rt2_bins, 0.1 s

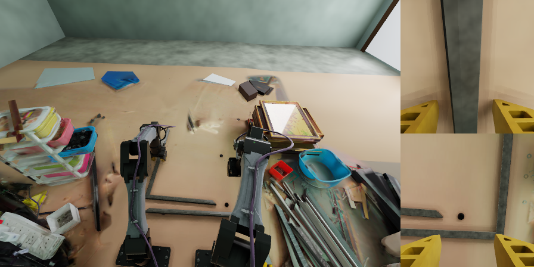R 270 -204 222, 28 4 -96, 6 -100 -2, 42. L 457 203 13, 0 0 -100, -2 -100 0, 41. Camera -101 -66 813, 70 4 -71, 6 -100 1

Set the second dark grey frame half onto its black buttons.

0 128 128 127 128 128 128 140 128 128 128 128 128 128 140
